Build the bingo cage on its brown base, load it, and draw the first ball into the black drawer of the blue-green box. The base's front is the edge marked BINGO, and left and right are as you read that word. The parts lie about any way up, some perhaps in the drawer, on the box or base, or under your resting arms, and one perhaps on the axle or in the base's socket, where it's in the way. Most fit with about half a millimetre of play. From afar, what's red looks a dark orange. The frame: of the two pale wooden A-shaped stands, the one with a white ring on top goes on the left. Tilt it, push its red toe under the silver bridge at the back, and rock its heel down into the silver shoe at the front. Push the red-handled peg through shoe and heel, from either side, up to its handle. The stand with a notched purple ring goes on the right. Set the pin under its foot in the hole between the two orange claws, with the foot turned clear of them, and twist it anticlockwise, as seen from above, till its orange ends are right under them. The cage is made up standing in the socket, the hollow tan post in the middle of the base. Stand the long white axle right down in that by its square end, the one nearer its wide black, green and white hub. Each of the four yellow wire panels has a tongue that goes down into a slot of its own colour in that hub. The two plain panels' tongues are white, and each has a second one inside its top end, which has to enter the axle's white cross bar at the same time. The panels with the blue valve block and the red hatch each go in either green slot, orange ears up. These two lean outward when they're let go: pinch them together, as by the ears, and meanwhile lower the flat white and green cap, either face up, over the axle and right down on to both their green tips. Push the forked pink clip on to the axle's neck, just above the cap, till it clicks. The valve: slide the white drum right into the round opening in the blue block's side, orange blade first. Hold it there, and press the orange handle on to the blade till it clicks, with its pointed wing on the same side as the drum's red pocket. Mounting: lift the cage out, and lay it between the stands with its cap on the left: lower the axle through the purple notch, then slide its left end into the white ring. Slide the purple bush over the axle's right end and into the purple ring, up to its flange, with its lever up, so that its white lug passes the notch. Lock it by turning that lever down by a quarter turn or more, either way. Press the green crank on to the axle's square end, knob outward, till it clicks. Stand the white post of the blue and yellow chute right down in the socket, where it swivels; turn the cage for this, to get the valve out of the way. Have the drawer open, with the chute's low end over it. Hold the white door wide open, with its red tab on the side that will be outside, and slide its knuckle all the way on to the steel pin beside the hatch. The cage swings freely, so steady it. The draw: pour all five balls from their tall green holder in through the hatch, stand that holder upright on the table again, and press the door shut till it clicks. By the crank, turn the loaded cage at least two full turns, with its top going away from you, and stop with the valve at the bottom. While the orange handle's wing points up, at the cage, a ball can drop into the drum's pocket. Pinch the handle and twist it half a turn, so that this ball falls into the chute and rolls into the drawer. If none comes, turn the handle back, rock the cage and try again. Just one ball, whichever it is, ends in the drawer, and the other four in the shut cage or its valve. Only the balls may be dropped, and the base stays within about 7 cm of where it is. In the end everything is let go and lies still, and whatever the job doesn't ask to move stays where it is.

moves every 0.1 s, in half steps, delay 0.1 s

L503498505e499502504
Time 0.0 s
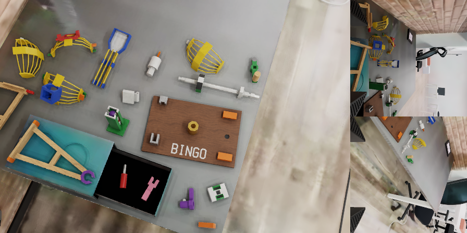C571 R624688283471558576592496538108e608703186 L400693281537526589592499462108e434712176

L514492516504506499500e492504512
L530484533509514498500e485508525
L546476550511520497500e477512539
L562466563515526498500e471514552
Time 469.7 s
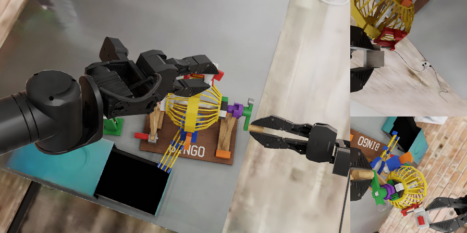C571 R546709319410529532514450585017e627694214 L519675335573562529544425549031e409610261

hold
L501504502
L501504504
L501504504
L501504504
L500506506
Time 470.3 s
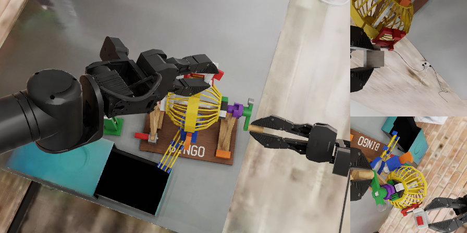C571 R546709319410529532514450585017e627694214 L520676336573562529544425549031e409610261

L500506506
L501506504
L501504504
L502504507
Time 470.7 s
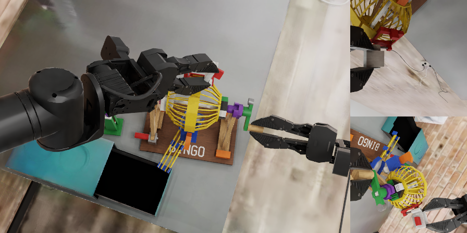C571 R546709319410529532514450585017e627694214 L520677337573562529544425549031e410611262

L502506507
L500504506
hold
hold
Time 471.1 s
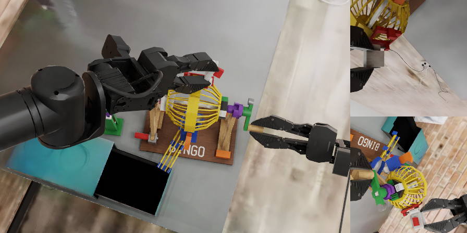C571 R546709319410529532514450585017e627694214 L520677338573561529544425549031e410611263

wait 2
L501502502499500498490
L501504504
L500506506499498498490
L500504506
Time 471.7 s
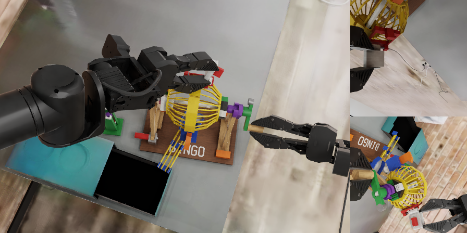C571 R546709319410529532514450585017e627694214 L520678339574561529543425550031e411612264

L501504504
L501504504
L503504505
L503504505
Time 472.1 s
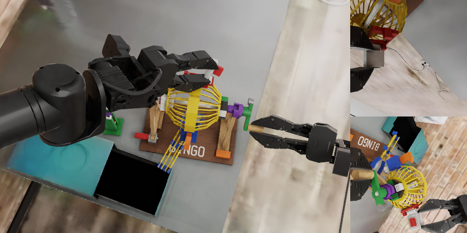C571 R546709319410529532514450585017e627694214 L520679340574561529542424550031e411613264

L501504504
L501504504
L501502502
hold
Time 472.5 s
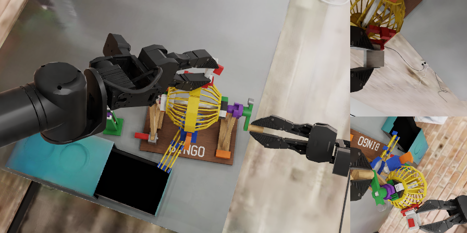C571 R546709319410529532514450585017e627694214 L520680341574561529542424550031e412613265

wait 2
L502500501499502504490
L502500501500506506490
L502500499502508509490
L502500499504506509490
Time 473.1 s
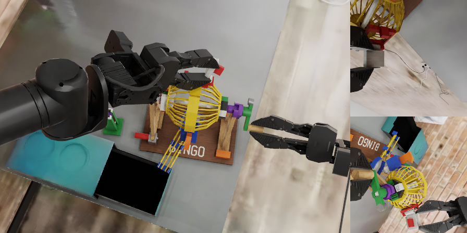C571 R546709319410529532514450585017e627694214 L521680341573563528546426549031e413612266

L500500500503504505514
L500500500499502502508
L498500499500500500506
hold
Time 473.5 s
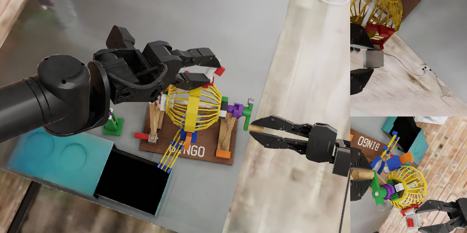C571 R546709319410529532514450585017e627694214 L521680341571565527549427547038e414612266

hold
hold
hold
L494494498
L488490497
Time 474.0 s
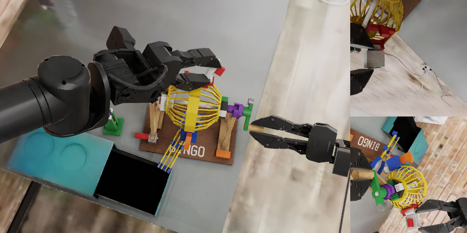C571 R546709319410529532514450585017e627694214 L521679341572565527549426547038e413612266

L485488496
L483486493
L482484491499500502507
L482486491499500502507
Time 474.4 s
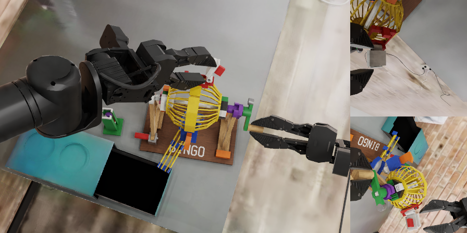C571 R546709319410529532514450585017e627694214 L518677340571565527549426547039e411611263

L491492495500500500505
L497498497
hold
hold
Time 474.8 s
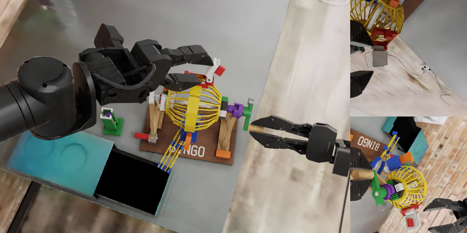C571 R546709319410529532514450585017e627694214 L516675339571565527549427547045e409611262

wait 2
L494496498e495500496
L483486493e487500488
L481484493e485500486
L490490497e492500492
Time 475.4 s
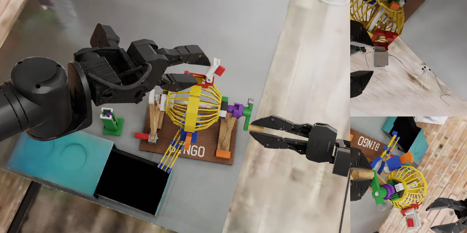C571 R546709319410529532514450585017e627694214 L514673338571565527549427547045e408611260

hold
hold
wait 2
L502498501499500498500e500502500
L506490500498498493500e498502499
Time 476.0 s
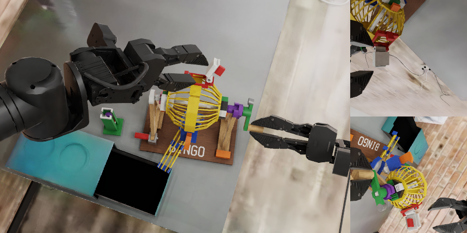C571 R546709319410529532514450585017e627694214 L513673338571565527549427547045e407611259

L512480501495494486500e496502499
L518468501494490478500e493504496
L522456504491488471500e491506495
L521448508489486466500e491506495
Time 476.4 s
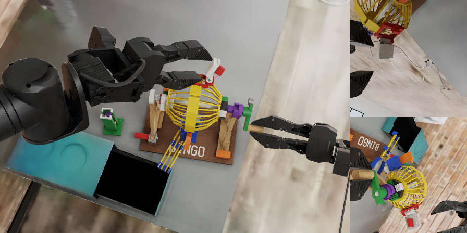C571 R546709319410529532514450585017e627694214 L516668338578556528537423552045e406611259

L519438514488482461500e489508495
L512434518486478459500e486510492
L504430524483474456500e486510492
L494430529482470453500e484510489
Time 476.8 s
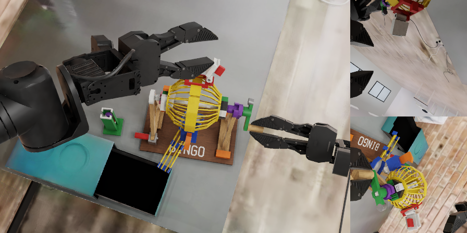C571 R546709319410529532514450585017e627694214 L519654342586535536505423564045e403613257

L480434536480468453500e484512489
L466440540478466452500e482512489
L454450547475462454500e482512489
L442464546473458455500e482514489
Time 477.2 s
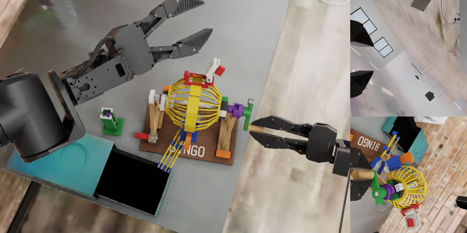C571 R546709319410529532514450585017e627694214 L515641349584514552467437570045e400615255

L432478546470456457500e483514487
L424496541469458460500e483514487
L418514536466458464500e483514487
L414530526463456467500e483514487
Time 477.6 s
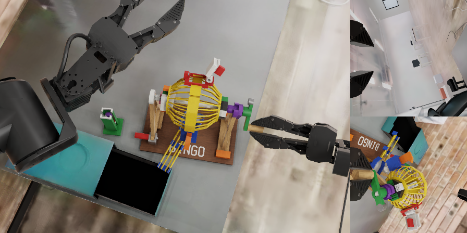C571 R546709319410529532514450585017e627694214 L497637361563503578425474561045e396618253

L418544513462458471500e483514487
L423554502461460475500e485514488
L426564490461462477500e485514488
L435568478462466481500e487514486
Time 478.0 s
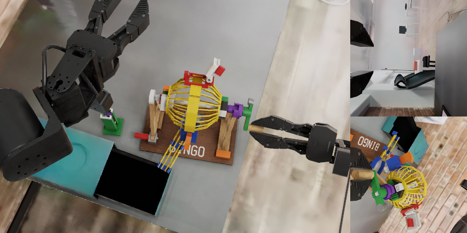C571 R546709318410529532514450585017e627694214 L479647363537517591407507536045e393621250

L442572470461470485500e487514488
L450568462462472488500e489512489
L458566457466476489500e491510489
L469560454469480492500e491510489
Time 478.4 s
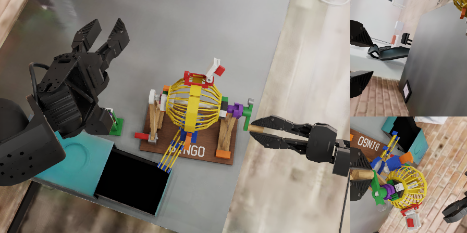C571 R546709318410529532514450585017e627694214 L467662357519540589404525510045e390624247

L473552455471482494500e492510492
L480542459474488495500e494508492
L485534465480490497500e494506492
L488524474486492498500e497504495
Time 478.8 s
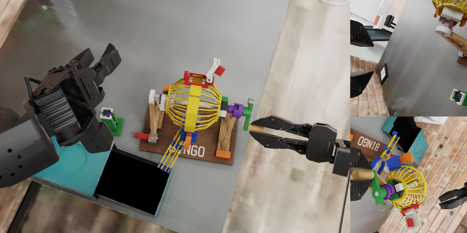C571 R546709318410529532514450585017e627694214 L462672349512556582405529494045e389625246

L496512484492498498500e499502498
L500504494e499502498
hold
hold
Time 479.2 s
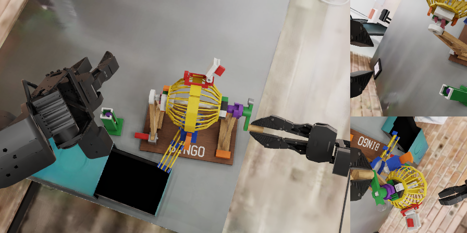C571 R546709318410529532514450585017e627694214 L460675345510561579405530489045e388626245

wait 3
L496506499498498501500e501500502
L487518501492494500500e502502507
L477536502483488495500e503506511
L466552503474482491500e504510516
L459566499466478489500e507512521
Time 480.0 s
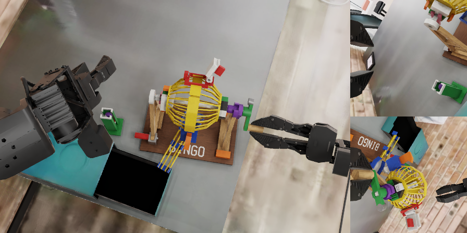C571 R546709318410529532514450585017e627694214 L457681345507568573407531480045e389627246

L457576492458476486500e508516523
L459582485453472483500e509522527
L462584479450470480500e511526528
L471582471448470477500e510530530
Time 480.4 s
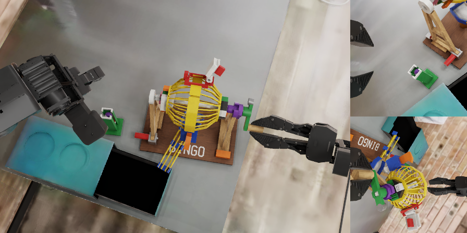C571 R546709318410529532514450585017e627694214 L449697341505588548417531454045e390631251

L478576467445470473500e511536528
L489566466446470469500e513540528
L494556469447468465500e513542527
L501544473450470463500e514544525
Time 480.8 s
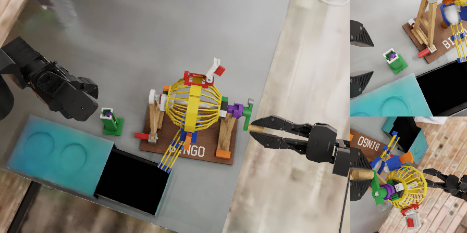C571 R546709318410529532514450585017e627694214 L447711333520597512436522427045e393638256

L503534482454470463500e515546523
L505524489459470460500e513548520
L501516498464472459500e512550516
L496512507469472460500e513548514
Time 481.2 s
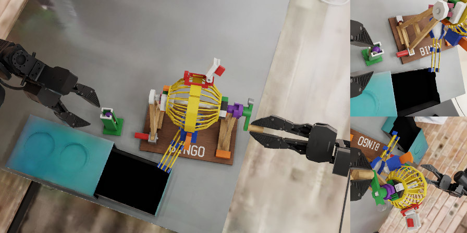C571 R546709318410529532514450585017e627694214 L449717329548587488458511410045e395647261

L491508512475472464500e512546509
L484506514480474468500e509542505
L481504518485478471500e509538505
L479504515488480476500e510534503
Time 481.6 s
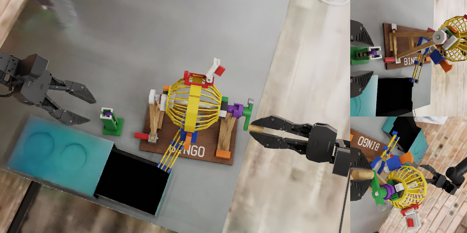C571 R546709318410529532514450585017e627694214 L448717331570570485476504403045e397655262

L482502514493484481500e506526500
L485502510495488486500e504520501
L492502506498494493500e504512501
L496502501e502504501
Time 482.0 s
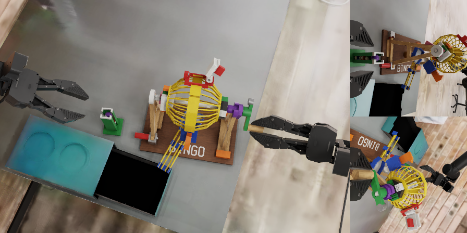C571 R546709318410529532514450585017e627694214 L444717334581558491488500401045e399661263

hold
hold
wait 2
L514528502e509512505
L542578499e523538513
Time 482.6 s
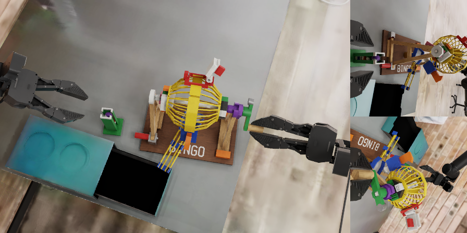C571 R546709318410529532514450585017e627694214 L444718334582557491489501401045e399662263

L548596490e526544511
L526554488e514524504
L503514497
hold
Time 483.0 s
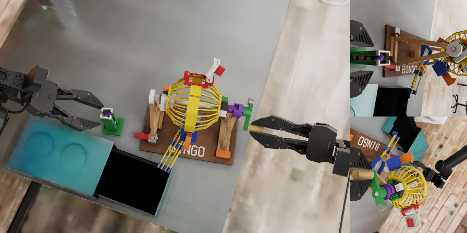C571 R546709318410529532514450585017e627694214 L451731333581557490488500401045e403668265

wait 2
L504504501
L508508500
L511510499498500499500
L513510497
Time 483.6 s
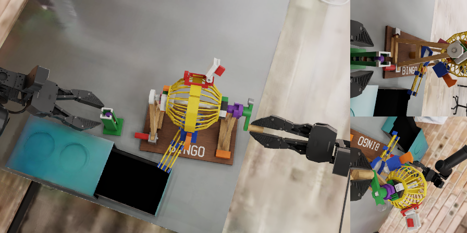C571 R546709318410529532514450585017e627694214 L452731333582557491489500401045e403668265

L511508499
L509508498
L511510497
L511510497
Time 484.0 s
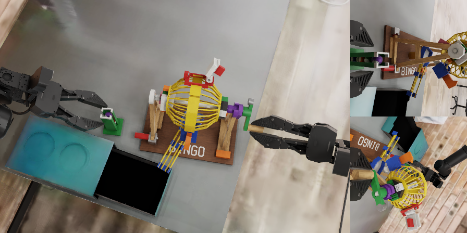C571 R546709318410529532514450585017e627694214 L454732333582557491489500401045e404669265

L509508496
L507508496
L507508496
L505506497
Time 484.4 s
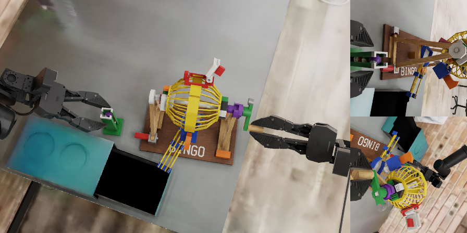C571 R546709318410529532514450585017e627694214 L455734333582557491489500401045e404669265

L505506497
L507506498
L507508498
L507508498
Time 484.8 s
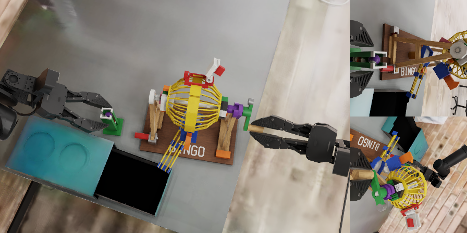C571 R546709318410529532514450585017e627694214 L456734333582557491489500401045e404669265

L507508498
L507506498
L507506496
L507506496
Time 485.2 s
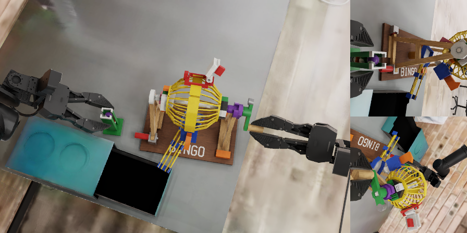C571 R546709318410529532514450585017e627694214 L458735333582557491489500401045e404670266

L505506497
L501504498
hold
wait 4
L501502498500500500460
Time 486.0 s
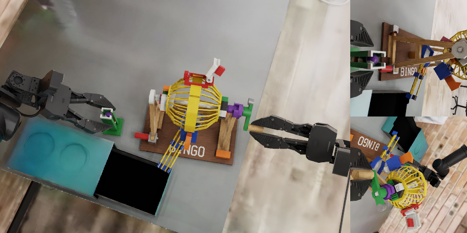C571 R546709318410529532514450585017e627694214 L458736333582557491489500401045e404670265

L501502498501500498460
L500500500501500498464
L500500500500498500473
L500500500500498500473
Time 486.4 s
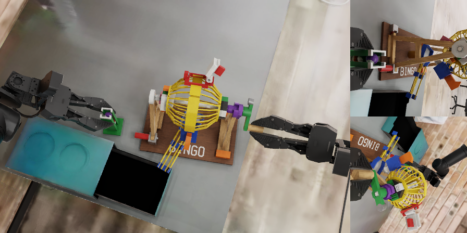C571 R546709318410529532514450585017e627694214 L458736332582556491489500401028e404670265

L500500500500500500473
hold
hold
hold
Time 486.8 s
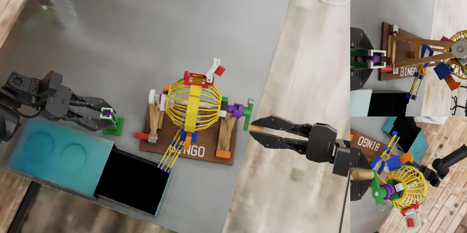C571 R546709318410529532514450585017e627694214 L458736332582556491489500401028e404669265

hold
L499482502e492488498
L500448500e476466489
L501436502e471460486
L503460503e485478494
L504488501
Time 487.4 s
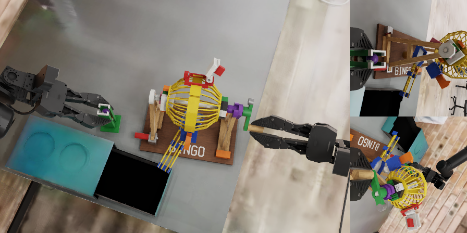C571 R546709318410529532514450585017e627694214 L458728332582556491489500401028e400665263

hold
hold
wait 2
L512484508501504502490e504492507
L546448521510514509490e515472523
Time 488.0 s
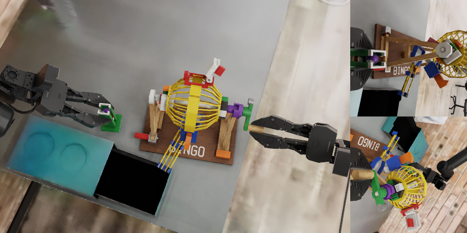C571 R546709318410529532514450585017e627694214 L458727332582556491489500401028e400664263

L587394538522528517490e529446539
L614344552535536524490e540422550
L618312555545534531490e547404548
L609300549553528535490e546394535
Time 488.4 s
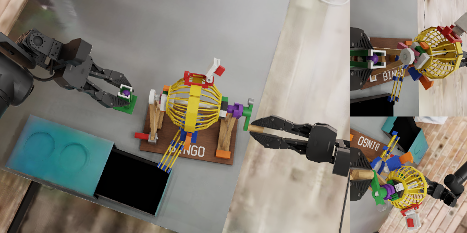C571 R546709318410529532514450585017e627694214 L475707340568572487469512406028e406652271

L596304537553522533490e545396525
L575332523545514525490e538414512
L547390511529508514490e524444504
L518454501513504506490e508476500
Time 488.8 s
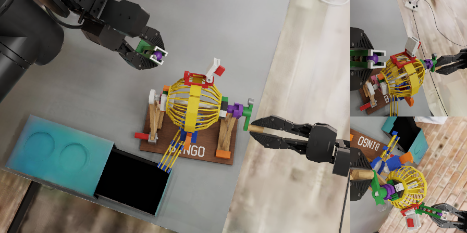C571 R546709318410529532514450585017e627694214 L492672347551586506453533418028e414635276

L504492499
hold
hold
hold
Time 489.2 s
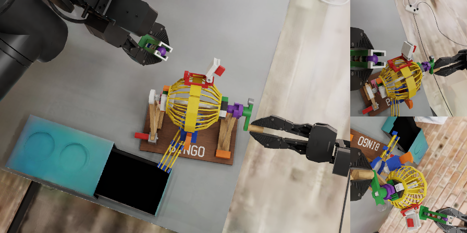C571 R546709318410529532514450585017e627694214 L493669347549587508451535420028e415632276

hold
L504510507505500504490e500502500
L518536524520500510490e501504502
L538562535535504516490e505506505
L553574535545510518490e509510507
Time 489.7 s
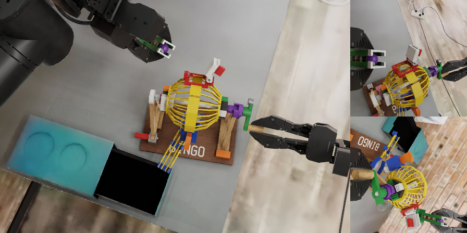C571 R546709318410529532514450585017e627694214 L495673352545587519450542424028e415632276

L563566528548516515490e509510507
L563550513542520512490e507510506
L545530502527516507490e505506504
L520514495510506503490e501502502
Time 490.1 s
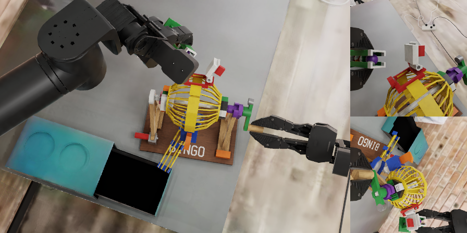C571 R546709318410529532514450585017e627694214 L507685358540581542439558446028e417634277

L505504497
hold
hold
hold
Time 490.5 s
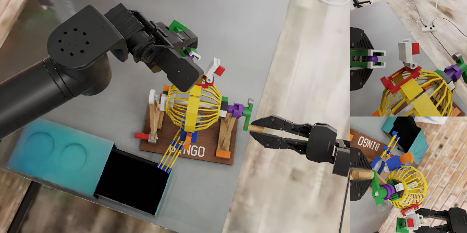C571 R546709318410529532514450585017e627694214 L508686357540581544437559449028e417634277

L501500498508502502490
L502502494517502505490
L503502490519502507490
L505502489520502510490
L504500493521502508490
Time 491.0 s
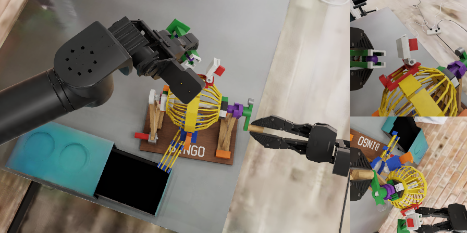C571 R546709318410529532514450585017e627694214 L508686357537576553435562456028e415634276

L503502488517502507490
L500504492515500506490
L504502493515500506490
L502500494513500506490
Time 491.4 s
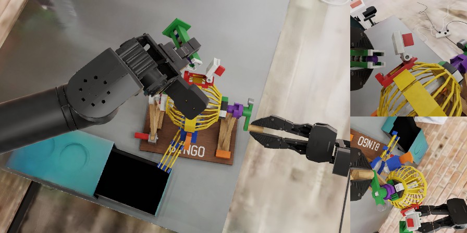C571 R546709318410529532514450585017e627694214 L509686356533570563432564465028e414633275

L502500492511502505490
L501500496508500502490
L501500498506500502490
L500498500505500504490
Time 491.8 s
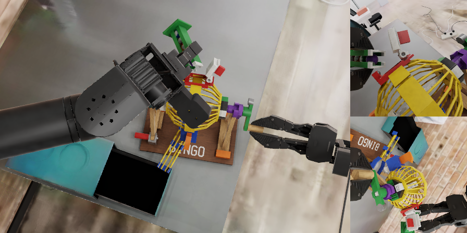C571 R546709318410529532514450585017e627694214 L509685355532567568430564470028e413633275

L501498498505500504490
L501498498506500502490
L501498498506500502490
L501498498505500504490
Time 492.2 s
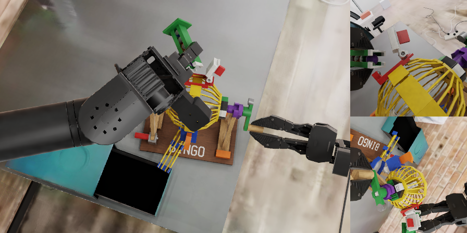C571 R546709318410529532514450585017e627694214 L509685355531564570429564472028e414632275

L501498498505500504490
L501500498506500502490
L501500498506500502490
L501500498505500504490
